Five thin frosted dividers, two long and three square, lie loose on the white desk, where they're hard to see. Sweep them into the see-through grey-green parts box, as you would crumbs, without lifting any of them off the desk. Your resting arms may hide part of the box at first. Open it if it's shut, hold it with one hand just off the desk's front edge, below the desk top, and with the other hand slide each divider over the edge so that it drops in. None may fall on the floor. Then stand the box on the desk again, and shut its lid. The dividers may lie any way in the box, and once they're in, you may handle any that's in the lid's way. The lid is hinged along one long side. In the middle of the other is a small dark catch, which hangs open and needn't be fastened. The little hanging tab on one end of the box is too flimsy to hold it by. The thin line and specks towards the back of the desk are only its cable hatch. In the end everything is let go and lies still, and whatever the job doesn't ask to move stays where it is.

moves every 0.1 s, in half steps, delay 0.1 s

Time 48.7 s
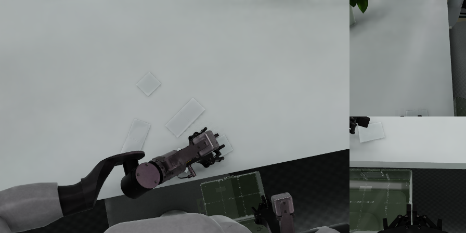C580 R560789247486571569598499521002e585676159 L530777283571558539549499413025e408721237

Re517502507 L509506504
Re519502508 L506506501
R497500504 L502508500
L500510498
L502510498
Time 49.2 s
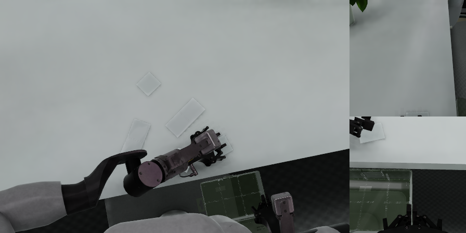C580 R560789247486571569598499521002e586676160 L531779284571558539549499413025e409722237

L502510498
L502508498
L500508500
L502510500
L500512498
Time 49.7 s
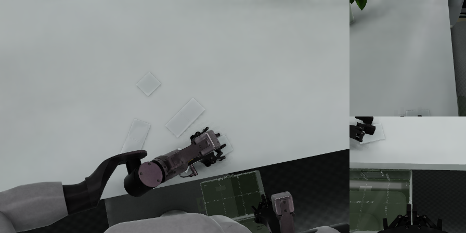C580 R560789247486571569598500521002e586676160 L531781284572558540549499413025e410722237

L500500500
L500500500500500500500
L500500502
hold
hold
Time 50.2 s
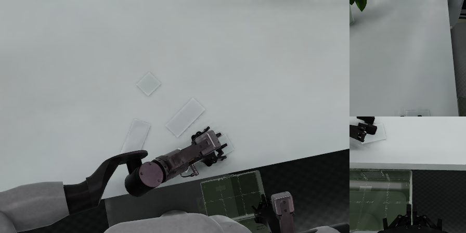C580 R560789247486571569598500521002e587676160 L532781284572557540549499413025e410722237

hold
L496508499
L494514497498500502500
L496512489498504502500
L499512486498506502500
L500512478497510504500
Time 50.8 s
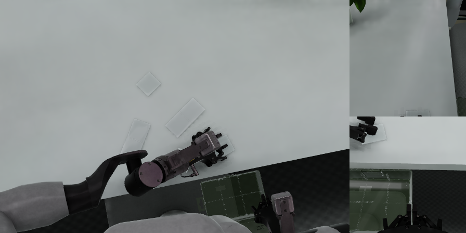C580 R560789247486571569598500521002e587676160 L533781283573556538547498412025e410722238

L501512472499514504500
L503510462499518504500
L506510456497518504500
L507510450497522504500
L510510445498526502500
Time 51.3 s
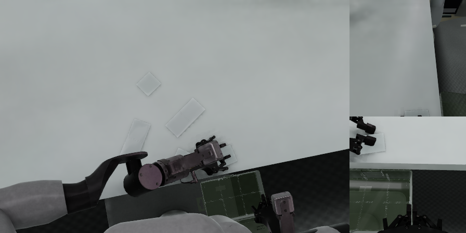C580 R560789247486571569598500521002e587676160 L535781274578556526533499406025e409720240

L511510443500528502500
L510510445499528504500
L504510466499516504500
L501510472499512504500e502502498
L505510464500516502500e504502501
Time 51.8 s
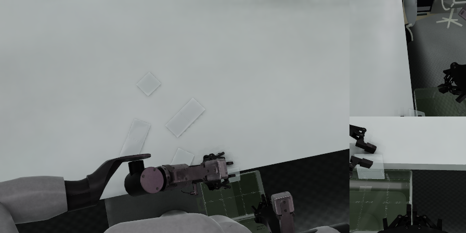C580 R560789247486571569598500521002e587676160 L539781264582557512514500401025e410718243

L505508460498516502500
L500510476497510504500
L498488489
L495466495
L498468500
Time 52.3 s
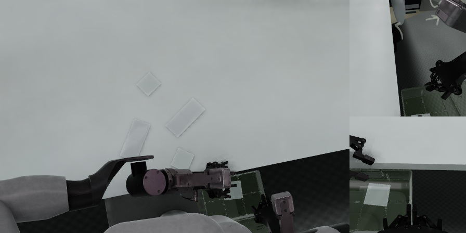C580 R560789247486571569598500521002e587676160 L539780258581558504507498400025e410718243

L501484506
L499496504
L499496504
L499496504
L501496504
L501498504
hold
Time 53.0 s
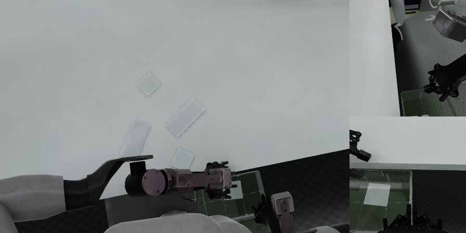C580 R560789247486571569598500521002e587676160 L539777259581558505507498400025e408717242

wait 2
L482496509500484500500
L462494517500470500500
L453494510498466500500
L453494510498466500500
L456494508498466498500
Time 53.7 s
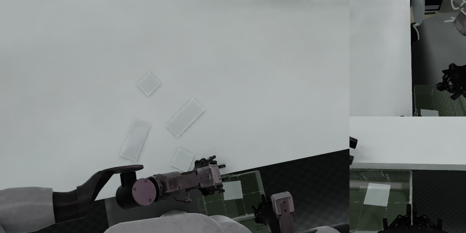C580 R560789247486571569598500521002e587676160 L532775263578558522528500404025e404718236

L455496510498466500500
L456498506496466499500
L456498506498466500500
L459500503498466498500
L478500496496480497500e495510460
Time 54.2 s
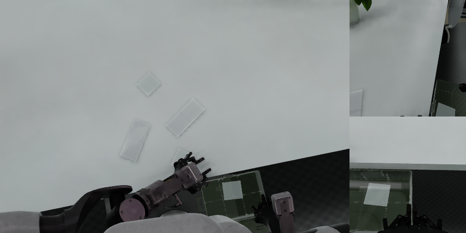C580 R560789247486571569598500521002e587676160 L520774268567558547557500418025e398719224

L496504491e500506480
L501502496
hold
hold
hold
hold
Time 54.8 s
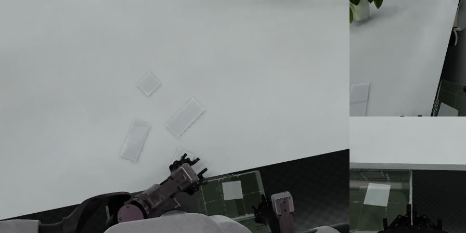C580 R560789247486571569598500521002e587676160 L518774267565558549561498421025e397720220

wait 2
L480502507500498500500
L459504513500496500500
L452504516502494500500
L461500515502494500500
L470500511
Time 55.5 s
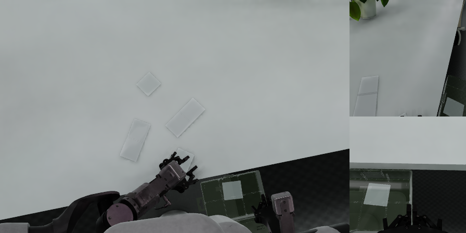C580 R560789247486571569598500521002e587676160 L511775269564558551564498423025e394717218

L484498507
L486498508502498500500
L486498508
L484500507500496500500
L484498509
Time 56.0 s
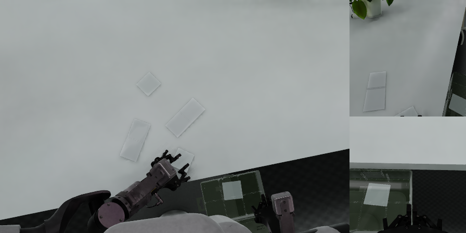C580 R560789247486571569598500521002e587676160 L506776271562558553565498424025e391714216

L486498508
L487500506
L489498506
L493498505
L499498504
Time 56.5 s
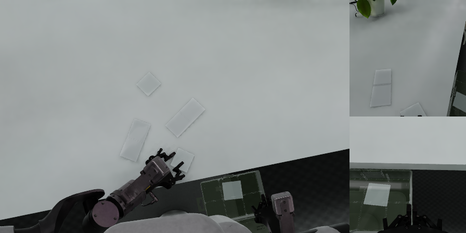C580 R560789247486571569598500521002e587676160 L503776271562558553566498425025e389712215

L502498502
L500498502
L500498502
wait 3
L504514509500498500500
L511526518
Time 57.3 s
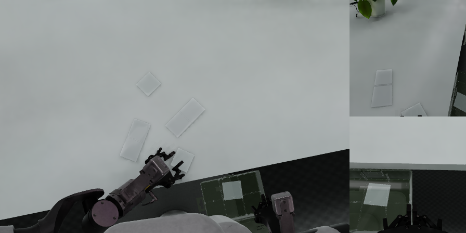C580 R560789247486571569598500521002e587676160 L503777273562557554566498425025e390713215

L508532512
L504532503
L507522497500504500500
L513514494498506502500
L521512494497510504500
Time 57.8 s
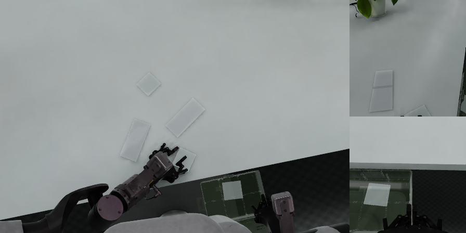C580 R560789247486571569598500521002e587676160 L505781275563556554566499425025e392715218

L527512495497516504500
L535512496497520504500
L541512499499522504500
L553512500500526502500
L559512501499528504500
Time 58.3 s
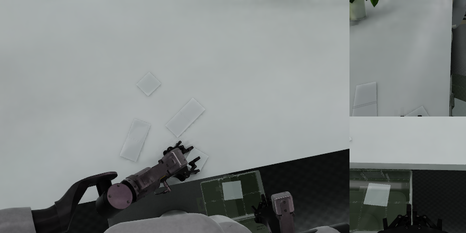C580 R560789247486571569598500521002e587676160 L516781275571556543552498415025e397717225

L559512501499530504500
L557512498499530504500
L550512493499528504500e538510536
L543512486499526504500e535510529
L535510476499522504500
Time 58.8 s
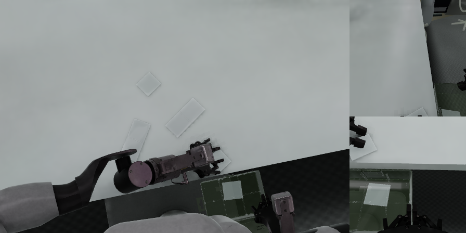C580 R560789247486571569598500521002e587676160 L533781274580556520526499403025e406720237

L531510467499522504500
L525510454500522502500
L517510450500520502500
L508510467497512504500
L506510469499510504500
